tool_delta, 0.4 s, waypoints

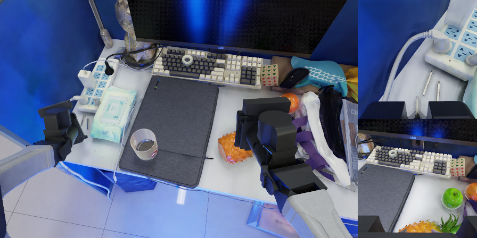R 171 577 279, -5 52 85, 100 0 6, 39. L -383 750 353, -26 67 70, 94 0 35, 3. Camera 763, -2 88 48, 100 2 0

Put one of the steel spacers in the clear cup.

R500500500500500500501 L518501483500502500497
